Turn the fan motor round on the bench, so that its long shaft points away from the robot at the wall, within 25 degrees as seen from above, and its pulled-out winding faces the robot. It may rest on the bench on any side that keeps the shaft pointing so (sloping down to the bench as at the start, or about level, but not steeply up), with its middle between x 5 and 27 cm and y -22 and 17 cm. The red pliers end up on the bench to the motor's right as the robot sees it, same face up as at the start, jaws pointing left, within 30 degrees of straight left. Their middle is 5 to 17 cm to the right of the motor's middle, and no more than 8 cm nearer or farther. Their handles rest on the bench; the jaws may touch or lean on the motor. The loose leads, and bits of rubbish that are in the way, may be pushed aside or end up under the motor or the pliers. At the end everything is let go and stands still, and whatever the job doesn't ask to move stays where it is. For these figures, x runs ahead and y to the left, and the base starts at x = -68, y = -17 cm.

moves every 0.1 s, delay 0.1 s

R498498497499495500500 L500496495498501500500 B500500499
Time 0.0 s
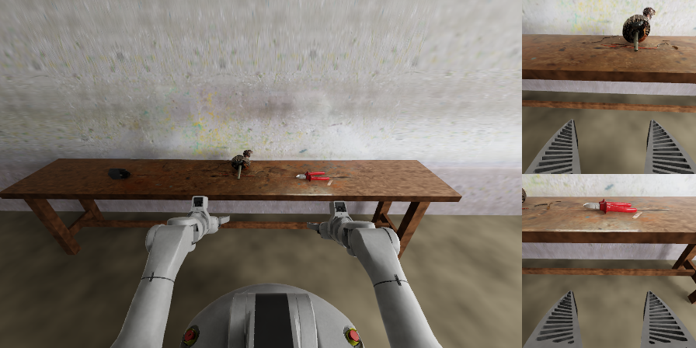C533 R562664410498564577600506497118e553604260 L449657410498560580600497505119e438604262 E500533

R496495495498491500500 L501493491496503500500
R495493492496486499500 L502489487494505500500
R495491491495482499500 L502486484492506500500
R498489491495482498500 L502485484492506501500
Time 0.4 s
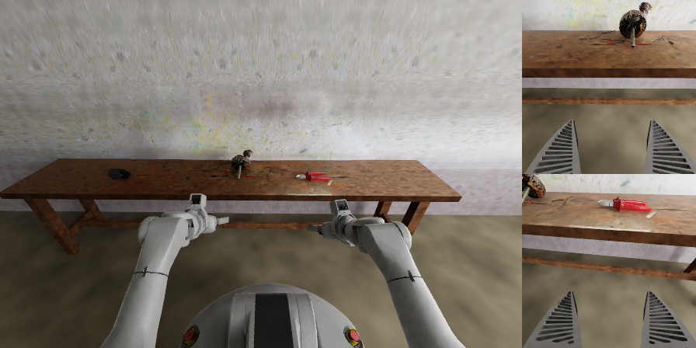C533 R559663407486567572599507513118e562604261 L449655406501566575600497501119e435603264 E500533

R499489491496482497500 L502484485492506501500
R498489491496482497494 L503484485492505501500
R499489490496482497493 L499483484493505501500
R502493495497490498500 L497490492495502502500
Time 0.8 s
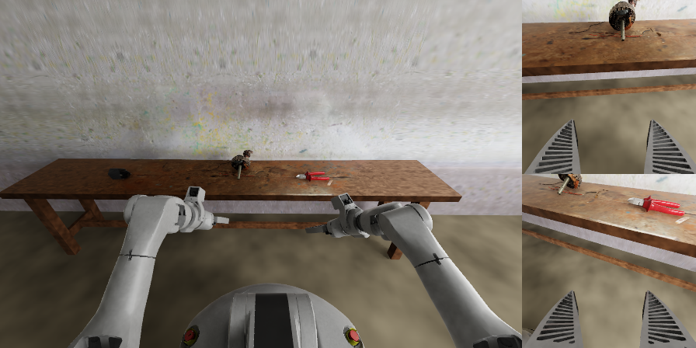C533 R555659402469572562592507538113e579602266 L452649400507573568600497493119e428599269 E500533

R503492497498490497500 L490488489492502504500e439459522
R494492491497484498500 L489485485490503504500e441451528
R498488493497482497500 L487481484489503504500e447446531
R499487494497482496500 L485478485488503505500e455445534
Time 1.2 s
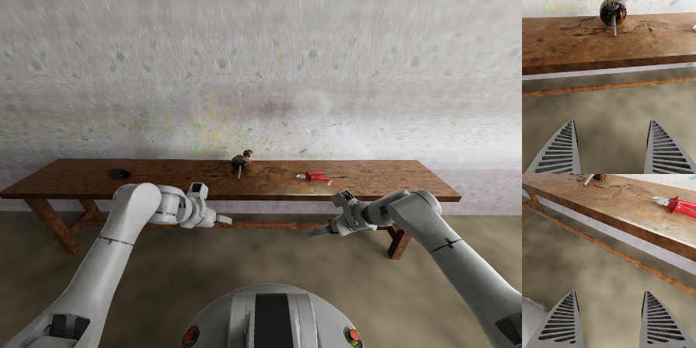C533 R552657397460576551583507556112e590596271 L455647397510577562599496489119e414590274 E500533

R500486495498482496494 L483476488488502505500e465446535
R499486495498482496494 L482474492489501505500e475450535
R499486495498482496495 L483474497490499505500e471434534
R500484496499482495500 L486475503492498504500e473424533
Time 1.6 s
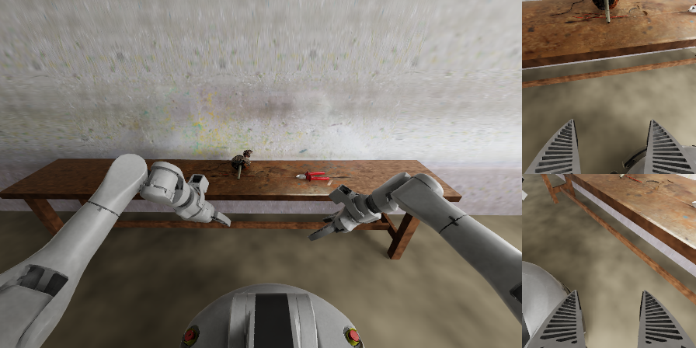C533 R549654391452581534565507576105e599588278 L456642389510587548599497484119e403573286 E500533

R500485496499482495500 L477470514496496504500
R498485496499482495500 L484469515496496503500
R498485497500482495500e510475521 L492473512495497503500e501440527
R497485496500481495500e509474521 L492468519497496502500
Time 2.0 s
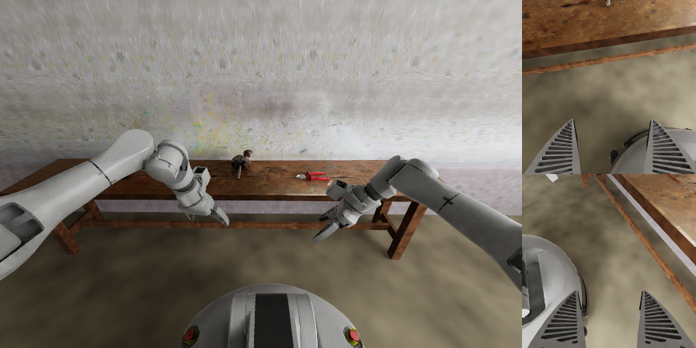C533 R546651385450585517542507590103e602580286 L453638387505593536599500485119e398548298 E500533

R500481499501482495493 L496467520497496501500
R497482498501482496493 L499473515495496501500e519454524
R495486495501482495500 L501471517495496501500e524456524
R494487494501481495500e502476518 L503469520495496501500
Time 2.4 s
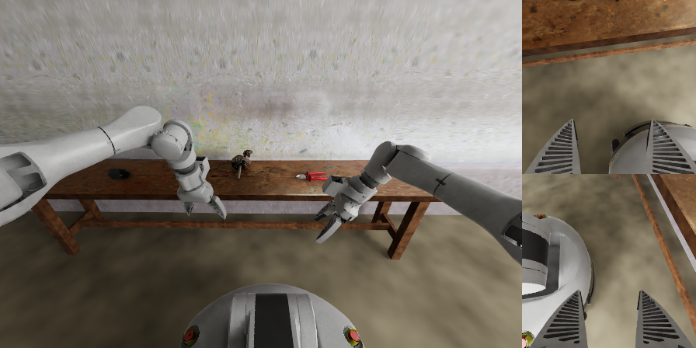C533 R545647380453588503518506598095e604572294 L451631390501597526600502490119e404530308 E500533

R493486494501481495500e506468519 L505474516494497501500
R497479501503482496500 L504478512494497501500
R497480504504485497495 L504481511495497501500
R497485501503488497495 L503484510496498501500
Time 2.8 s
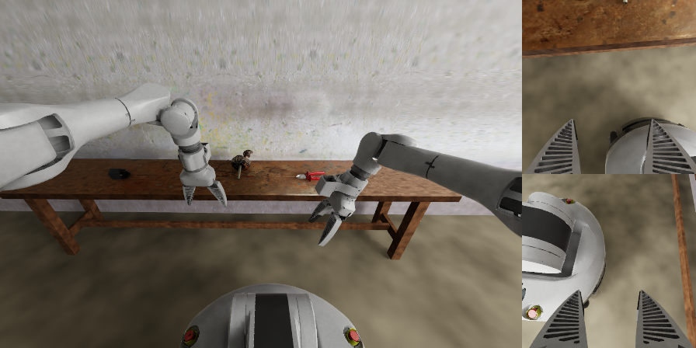C533 R544645374460591491491506599094e604562300 L452624395499599517600502496119e416519316 E500533

R497490500501493499500 L504490505
R497493502 L504495501e508490502
R499497502 L501499500e503492500
L504495503
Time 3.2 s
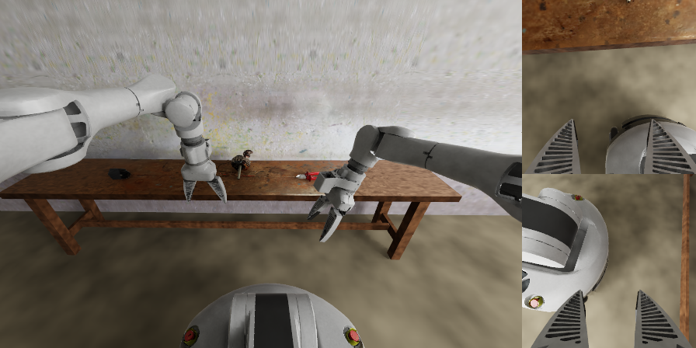C533 R543642374463592490483504599090e605558303 L452622396497599513600503497119e424515319 E500533

L502497502
R498500499
hold
hold
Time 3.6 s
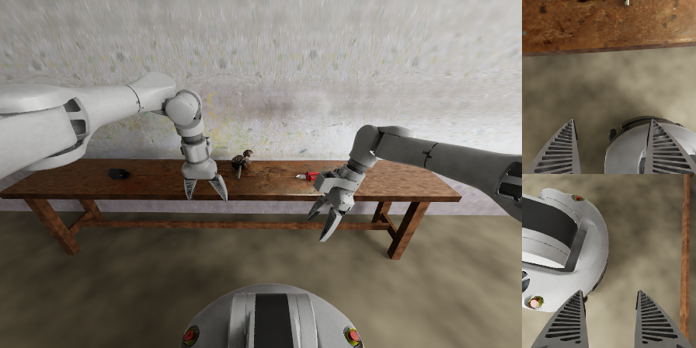C533 R543642374463592489483504598090e604558303 L452621397498599514600503497119e424514319 E500533

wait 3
B505499500
B510498500
B514497500
B518496500
B520495500
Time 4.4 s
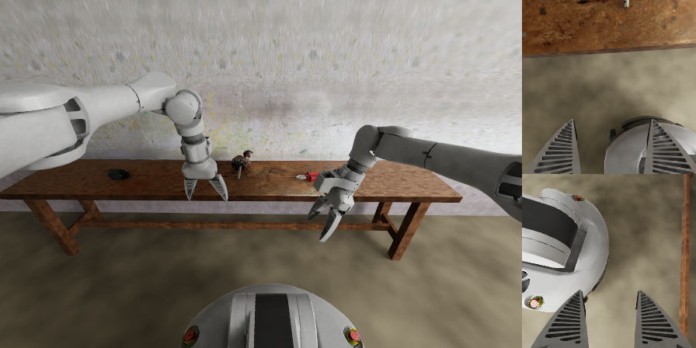C532 R546638376463592489482505598090e608554306 L456617398498599514600503498119e428511320 E500533

B521494500
B521493500
B521493500
B521492500
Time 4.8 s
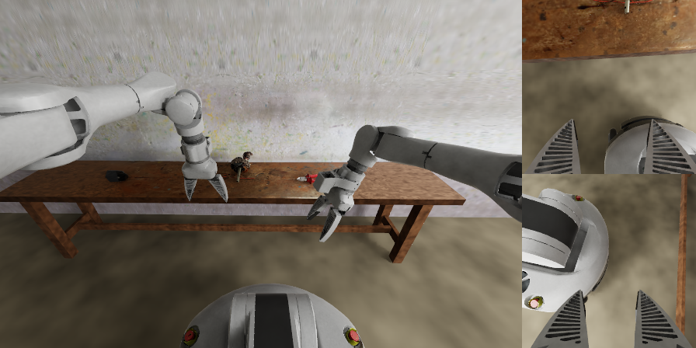C533 R545641379463592489483505598090e606557307 L455619402498599514600503497119e426513324 E500533

B521492500
B521492500
B522492500
B522492500
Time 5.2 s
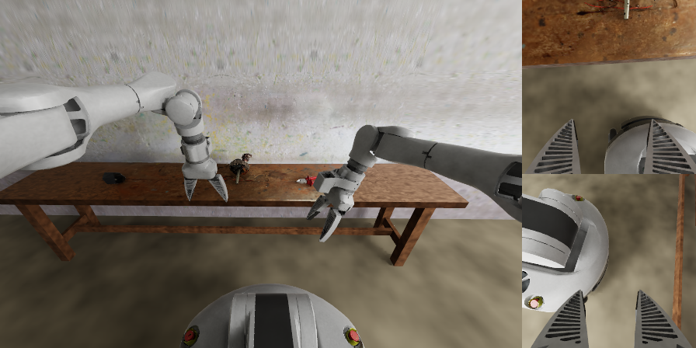C532 R543641375463592489482505598090e605558305 L453620397498599514600503498119e425514320 E500533

B522492500
B521492500
B521491500
B521491500
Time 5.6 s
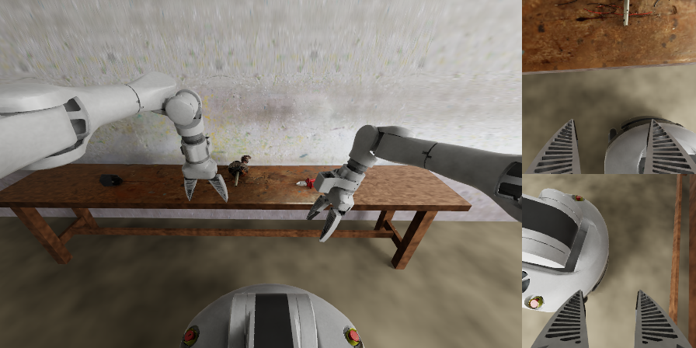C532 R542643375463592489481505598090e605559305 L452622396497599514600503499119e425515318 E500533

B521491500
B521492500
B521492500
B521492500
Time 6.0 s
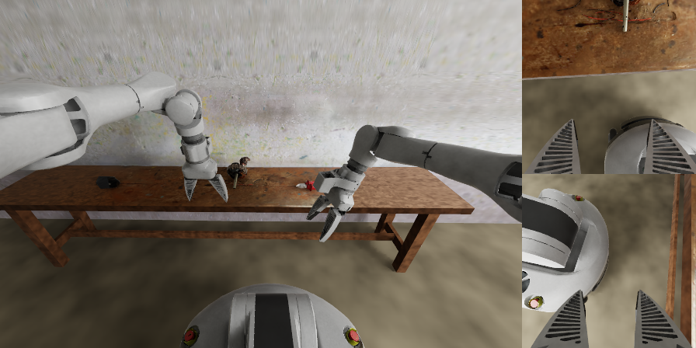C533 R542642376463592489483505598090e604558305 L452621399498599514600503497119e424514321 E500533

B522492500
B522492500
B522492500
B521491500
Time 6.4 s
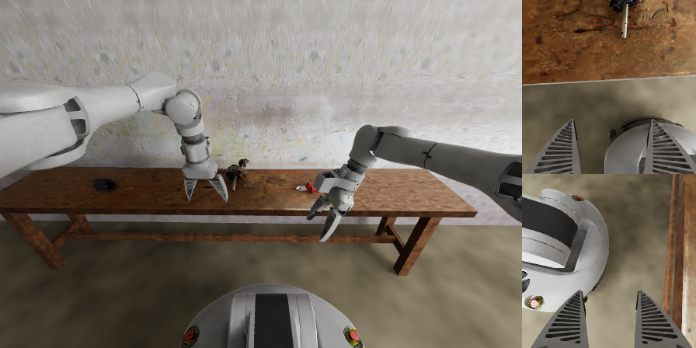C532 R545641376463592489483505598090e607557305 L455620398498599514600503498119e427514321 E500533

B521491500
B521491500
B521492500
B521492500
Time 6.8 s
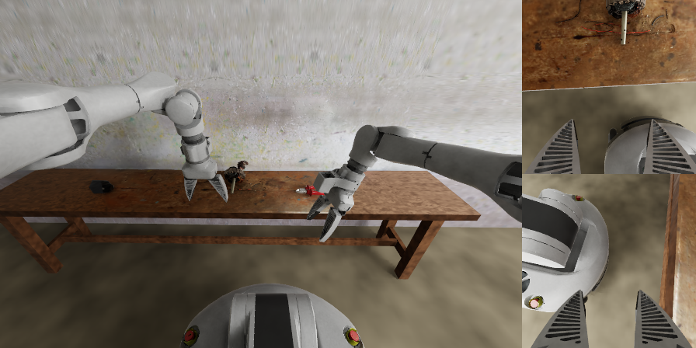C533 R541641376463592489483505598090e603557305 L451620399498599514600503498119e423513321 E500533

B521492500
B521492500
B521492500
B522492500
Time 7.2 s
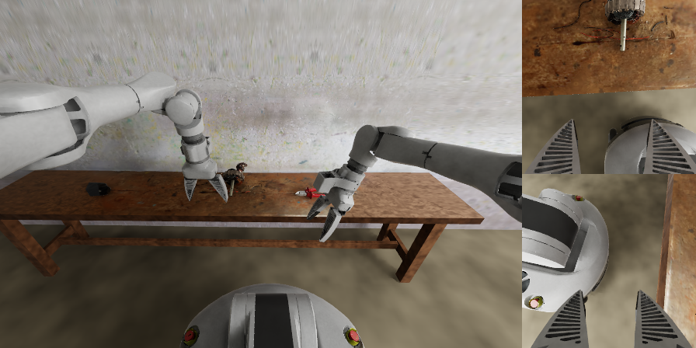C532 R542641374463592489483505598090e603557303 L451620397498599514600503497119e423513319 E500533

B522492500
B522491500
B521491500
B521491500
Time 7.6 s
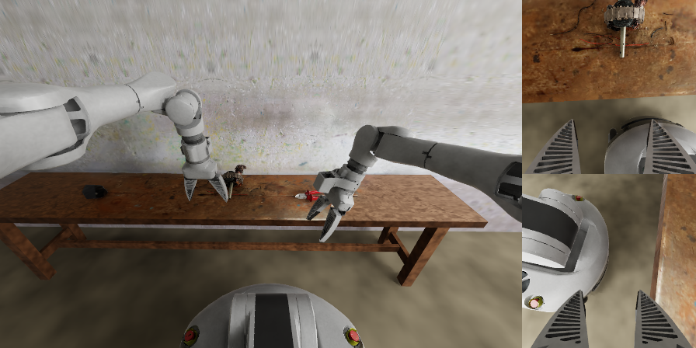C532 R538640377463592489483505598090e599556306 L448618400498599514600503497119e419512322 E500533

B521492500
B521492500
B521492500
B521492500
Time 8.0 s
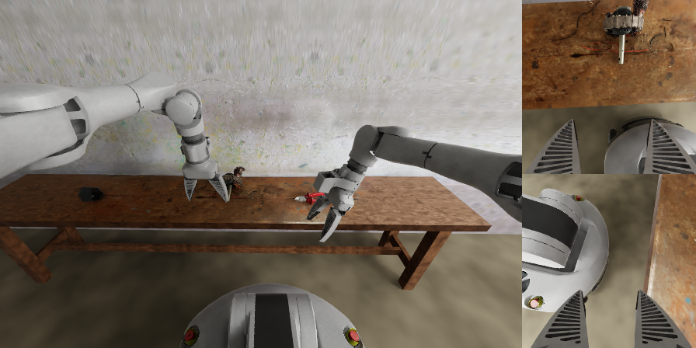C533 R544640377463592489482505598090e606556306 L454619399498599514600503498119e426513321 E500533

B521492500
B521492500
B522492500
B522491500
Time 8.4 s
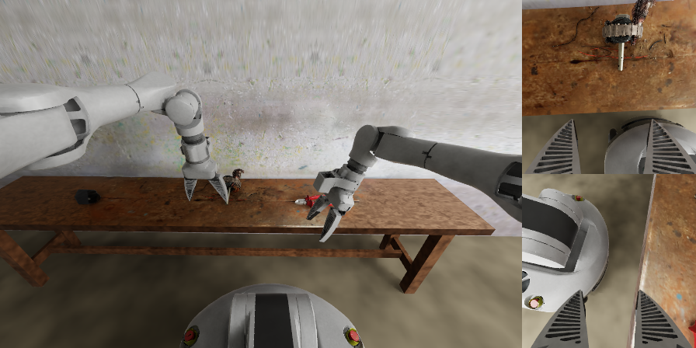C532 R541639377463592489482505598090e603555306 L451618399498599514600503498119e423512321 E500533

B522491500
B521491500
B521492500
B521492500
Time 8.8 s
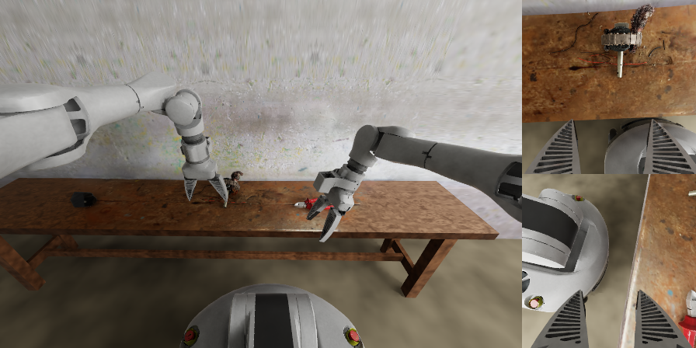C532 R543640376463592489482505598090e605556305 L453619398498599514600503498119e425512320 E500533

B521492500
B521492500
B521492500
B521492500
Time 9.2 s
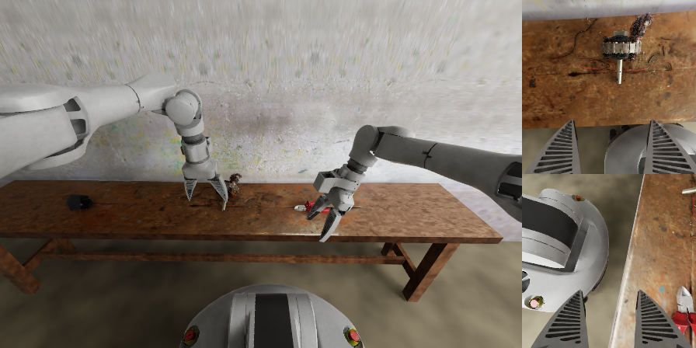C533 R541642375463592489483505599090e602558303 L451621398498599514600503497119e422514320 E500533

B521492500
B522491500
B522491500
B522491500
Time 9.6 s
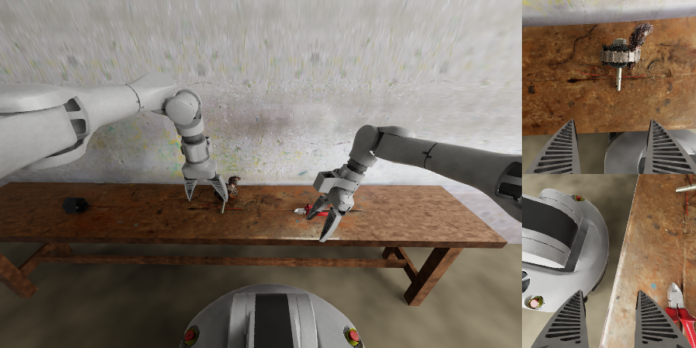C532 R541641376462592490484505599090e601557304 L451620399498599514600503496119e422514322 E500533

B521492500
B521492500
B521492500
B521492500
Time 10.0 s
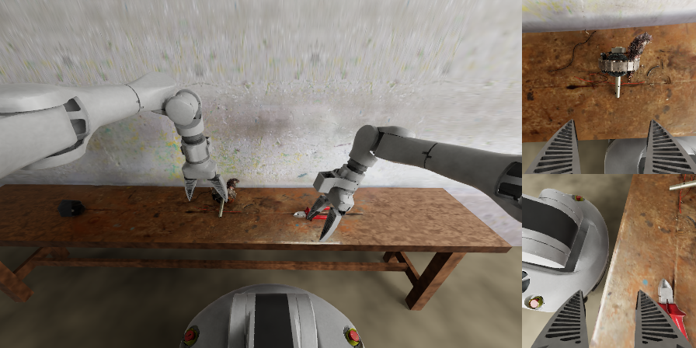C532 R539643379463592489483505598090e601559308 L449622402498599514600503497119e421515324 E500533

B521492500
B521492500
B521491500
B522491500
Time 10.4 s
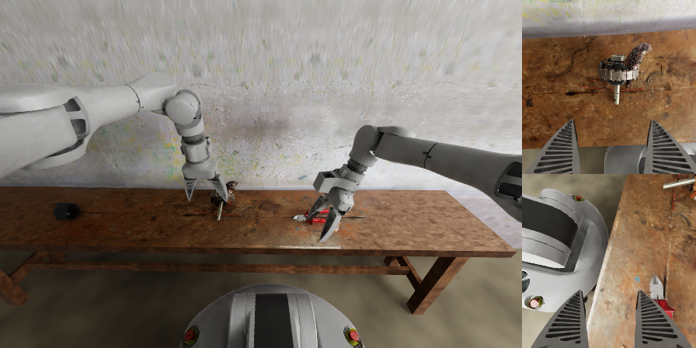C533 R542641380463592489482505598090e603557309 L451620402498599514600503498119e423514324 E500533

B522491500
B522492500
B521492500
B521492500
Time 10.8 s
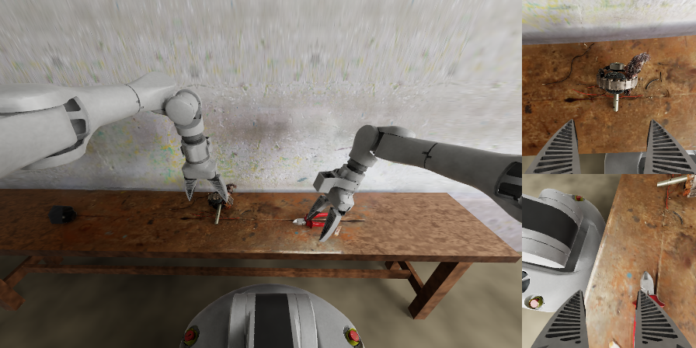C533 R539642372462592490484505599090e599558300 L449621395498599514600503496119e419515318 E500533

B521492500
B521492500
B521492500
B521492500
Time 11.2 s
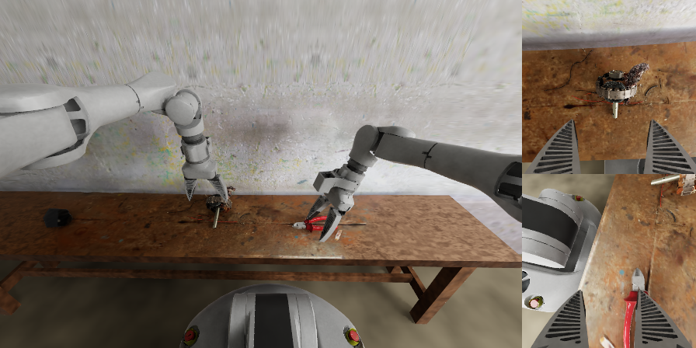C533 R542641376463592489483505598090e603557305 L452620399498599514600503497119e423514321 E500533

B521491500
B521491500
B522491500
B522492500
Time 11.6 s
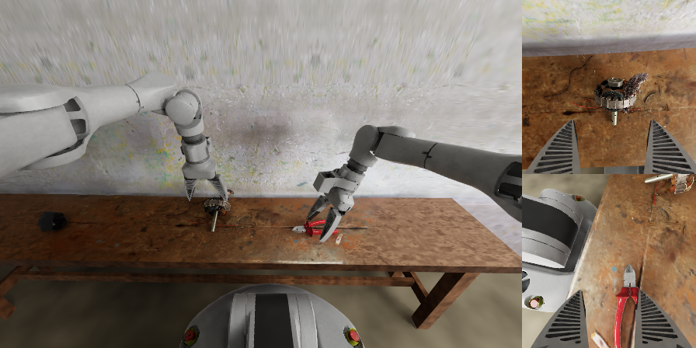C532 R545639379463592489483505598090e607555309 L455618401498599514600503498119e427511324 E500533

B522492500
B521492500
B521492500
B521492500
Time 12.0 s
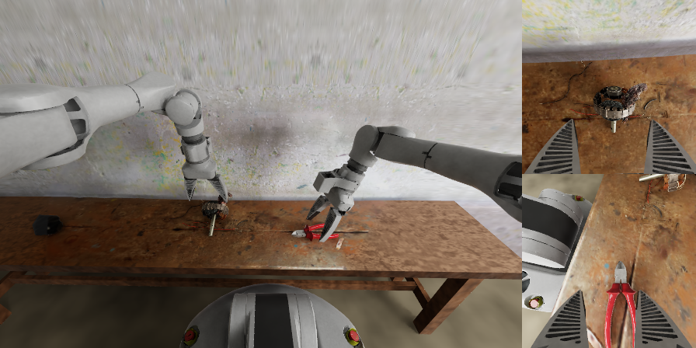C533 R547640380463592489483505598090e608556309 L456618402498599514600503497119e428512325 E500533

B521492500
B516492500
B512493500
B507494500
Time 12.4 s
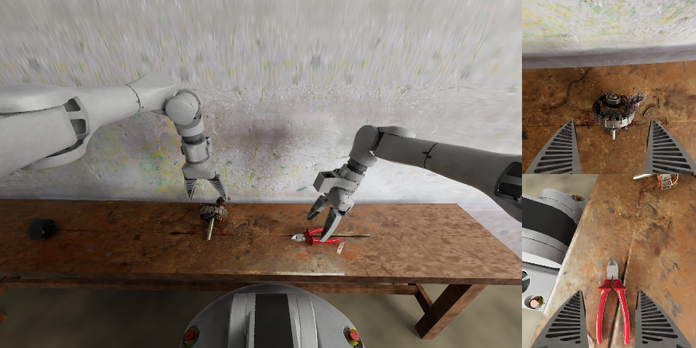C533 R543640376463592489483505598090e604556305 L452619398498599514600503497119e424513320 E500533

B504495500
B502496500
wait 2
R500504500 L501506501
R501508500 L502512503
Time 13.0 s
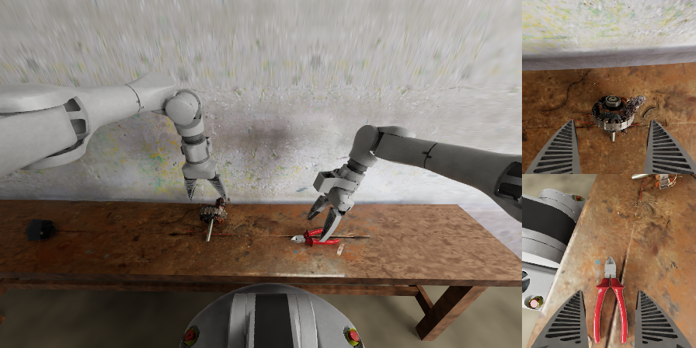C533 R541642375463592489483504598090e602558303 L451621398498599514600503497119e423515320 E500533

R501514500501500499500 L501521502
R501517499e503495500 L501525500500501500500e508503503
R500513498e504491502 L501518499e508497502
R501502506 L501507505
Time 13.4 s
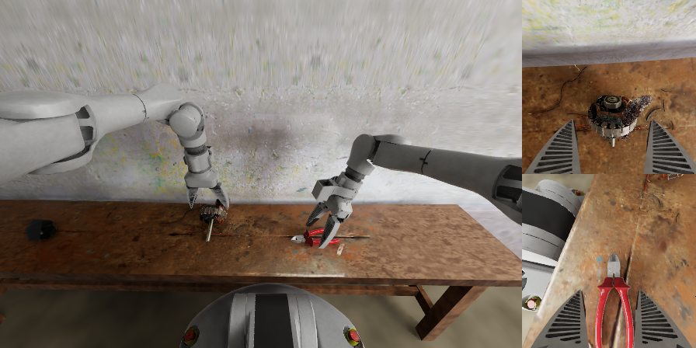C533 R541648373464592489483505598090e603558303 L451630397498599513600502496119e425517321 E500533

R501504505 L501509505
R500508501 L499513501
R499508499e501494502 L499512500
R500507498e502492502 L499509500e507498502
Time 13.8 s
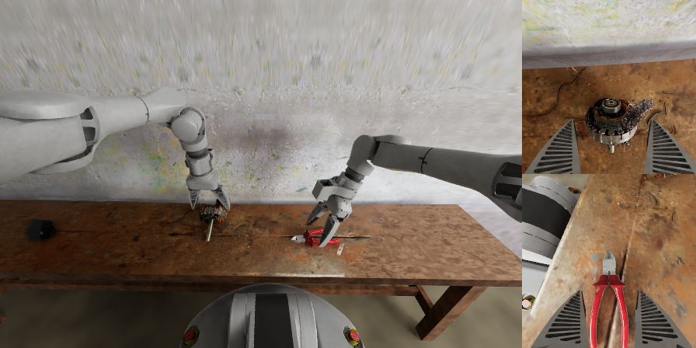C533 R542651374463593490483504598090e602557304 L452633398498599514600502496119e426517321 E500533

R500498506 L500508500e508496502
R499501503 L504500505
R499503500 L503502503
R499504500 L500504501
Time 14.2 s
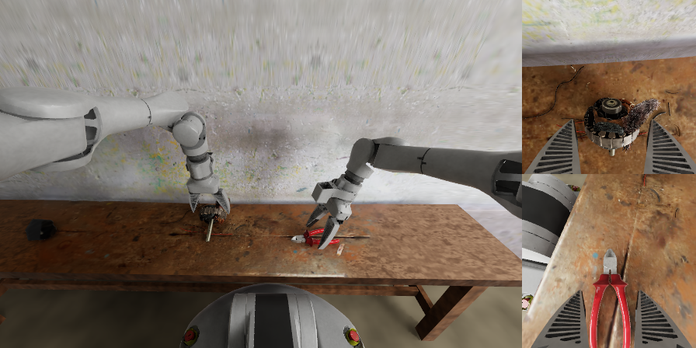C533 R542652375463593490483504599090e603555304 L452636398498599514600502496119e428517322 E500533

R499505499e501492502 L498506501
R499505498e502491503 L498507500
R499495506 L498505500
R499497503 L498503500
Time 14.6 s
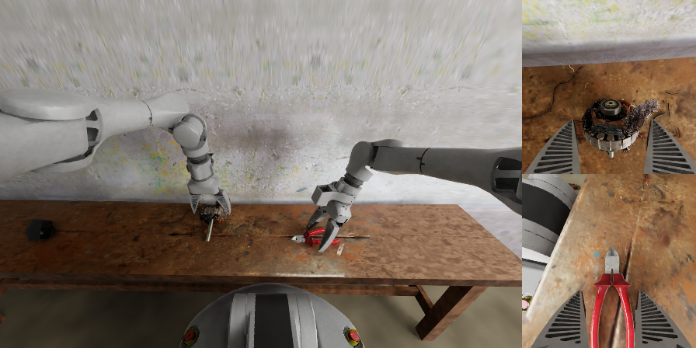C533 R542654374464593490483504598090e603554305 L452637398499599514600502496119e428517322 E500533

L498503500
L498503500
L498502500
hold
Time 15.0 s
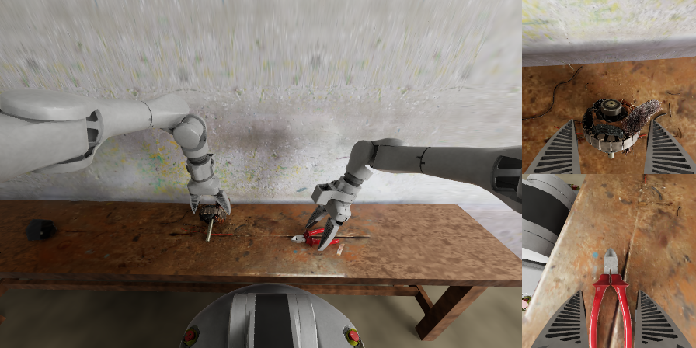C533 R542653375463593490483504599090e603553305 L452637398498599514600502496119e428517322 E500533

hold
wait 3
R500500500500500500460 L500500500500500500460
R500500500500500500460 L500500500500500500460
R500500500500500500460 L500500500500500500460
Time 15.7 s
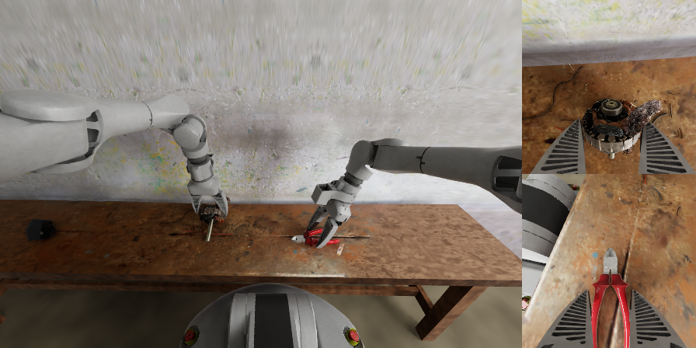C533 R542653375463593490483504599062e603553305 L452637398498599514600502496096e428517322 E500533

R500500500500500500460 L500500500500500500460
R500500500500500500460 L500500500500500500460
R500500500500500500460 L500500500500500500460
R500495500 L500497500
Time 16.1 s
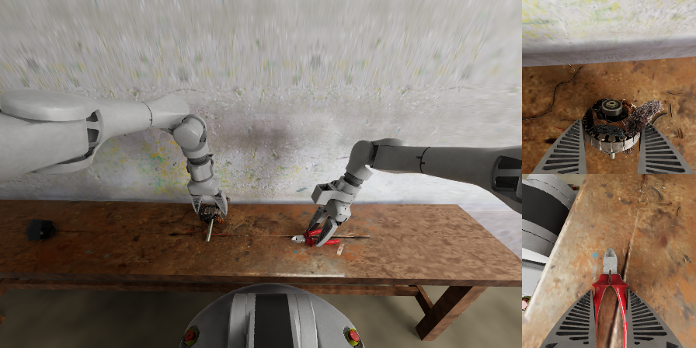C533 R542653375463593490483504599055e603553305 L452637398498599514600503496095e428517322 E500533

R500490500 L500494500
R501484500 L500490500
R501480500 L501486501
R501486501 L502487502
